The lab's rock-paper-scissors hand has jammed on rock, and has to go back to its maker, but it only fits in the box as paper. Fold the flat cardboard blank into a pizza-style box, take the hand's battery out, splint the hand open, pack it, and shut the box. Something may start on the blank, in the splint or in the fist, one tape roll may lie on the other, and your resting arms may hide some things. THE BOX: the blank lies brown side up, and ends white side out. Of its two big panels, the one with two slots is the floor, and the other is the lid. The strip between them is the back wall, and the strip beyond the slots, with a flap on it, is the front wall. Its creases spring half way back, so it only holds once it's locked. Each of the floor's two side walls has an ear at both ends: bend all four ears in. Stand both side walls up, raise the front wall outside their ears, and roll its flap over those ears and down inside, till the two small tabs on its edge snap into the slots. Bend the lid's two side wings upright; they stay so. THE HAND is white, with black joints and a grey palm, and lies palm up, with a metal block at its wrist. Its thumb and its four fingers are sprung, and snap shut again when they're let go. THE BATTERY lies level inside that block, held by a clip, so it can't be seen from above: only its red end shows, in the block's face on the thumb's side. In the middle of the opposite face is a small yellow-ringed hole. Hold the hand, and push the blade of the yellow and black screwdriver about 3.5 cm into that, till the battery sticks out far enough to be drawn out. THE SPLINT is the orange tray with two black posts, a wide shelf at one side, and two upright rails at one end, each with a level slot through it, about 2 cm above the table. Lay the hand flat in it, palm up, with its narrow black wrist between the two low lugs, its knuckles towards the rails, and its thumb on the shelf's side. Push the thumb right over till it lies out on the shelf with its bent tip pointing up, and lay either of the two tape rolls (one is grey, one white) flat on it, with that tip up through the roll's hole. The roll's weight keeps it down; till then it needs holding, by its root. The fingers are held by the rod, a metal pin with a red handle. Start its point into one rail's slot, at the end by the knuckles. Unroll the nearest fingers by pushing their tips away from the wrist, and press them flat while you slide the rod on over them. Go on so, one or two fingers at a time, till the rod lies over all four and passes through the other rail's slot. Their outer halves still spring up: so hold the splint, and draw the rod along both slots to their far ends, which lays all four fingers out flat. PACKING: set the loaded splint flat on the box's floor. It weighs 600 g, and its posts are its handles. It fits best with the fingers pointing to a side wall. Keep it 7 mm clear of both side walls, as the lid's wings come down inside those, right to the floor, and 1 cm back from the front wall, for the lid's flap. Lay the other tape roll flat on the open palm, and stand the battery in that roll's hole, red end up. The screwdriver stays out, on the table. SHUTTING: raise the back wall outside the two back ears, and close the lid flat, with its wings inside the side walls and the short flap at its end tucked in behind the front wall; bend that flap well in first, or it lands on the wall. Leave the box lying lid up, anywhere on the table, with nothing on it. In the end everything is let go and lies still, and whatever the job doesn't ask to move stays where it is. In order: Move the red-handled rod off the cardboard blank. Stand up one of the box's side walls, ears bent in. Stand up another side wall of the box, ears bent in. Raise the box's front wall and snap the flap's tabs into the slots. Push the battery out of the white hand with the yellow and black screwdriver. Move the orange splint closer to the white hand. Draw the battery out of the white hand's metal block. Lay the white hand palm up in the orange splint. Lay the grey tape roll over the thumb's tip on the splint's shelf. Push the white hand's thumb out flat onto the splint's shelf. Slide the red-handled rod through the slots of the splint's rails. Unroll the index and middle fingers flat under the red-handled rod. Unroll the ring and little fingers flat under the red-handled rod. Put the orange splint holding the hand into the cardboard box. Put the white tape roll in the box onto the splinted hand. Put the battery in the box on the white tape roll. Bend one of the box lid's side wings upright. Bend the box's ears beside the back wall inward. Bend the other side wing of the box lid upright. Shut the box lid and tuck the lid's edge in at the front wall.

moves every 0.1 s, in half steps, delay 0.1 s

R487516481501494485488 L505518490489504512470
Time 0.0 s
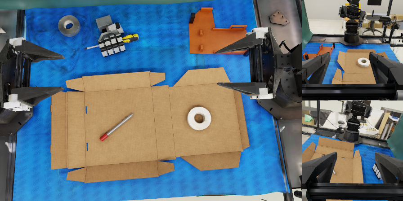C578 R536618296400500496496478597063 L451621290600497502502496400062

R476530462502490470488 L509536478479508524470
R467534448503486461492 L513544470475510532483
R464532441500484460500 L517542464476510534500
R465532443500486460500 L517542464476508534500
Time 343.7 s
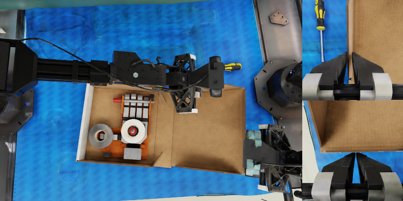C578 R560663250467594507509496599000 L533665294560580504499506400002

R494498500503494514500 L503498501
R492498503502498506500
R493498505
R493498505 L501498504
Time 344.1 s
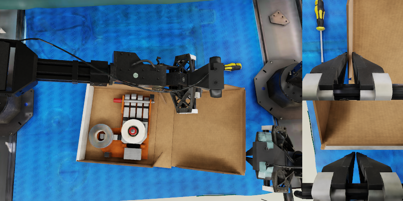C578 R560663249459591507507496600000 L534665293561579504499506400002

R493498505 L501498504
R495498504 L501498504
R495498504 L501498504
R495498504 L501498504
R495498504
R495498504
R495498504
R495498504
R495498504
R497500503
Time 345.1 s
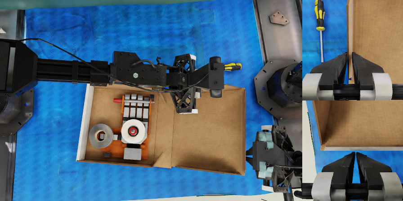C578 R560663249458590507507496600000 L534665293561579504499506400002

hold
hold
L501500502499500498524
L501500502500500500524
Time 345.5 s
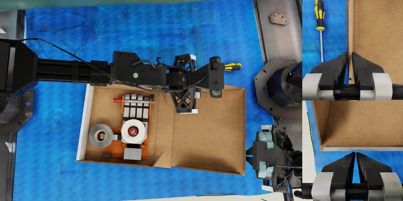C578 R560663249458590507507496600000 L534665293561579504499505400005

L499500503500500500516
L497502503
L497502503
L495504504
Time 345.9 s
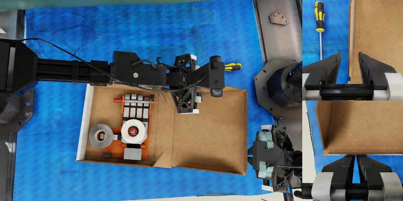C578 R560663249458590507507496600000 L534665293562578503500504400024

L495504504
L495504504
L495504504
L482486502
L468468501
L457456498
L453454498
L458476526
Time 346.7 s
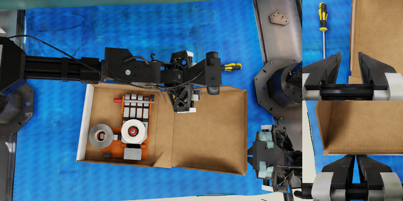C578 R560663249458590507507496600000 L531658293563578504500504400024

L464496555502502506500
L469510581502502506500
L465512598502500506500
L458512596502500506500
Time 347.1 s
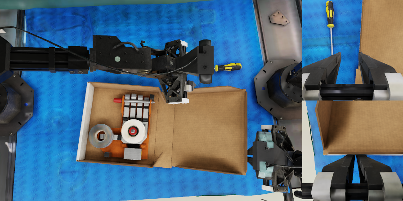C578 R560663249458590507507496600000 L526655300563578502498505400024

L460510574500500506500
L449512561501502510475
L435516555500504513475
L440516545500504513488
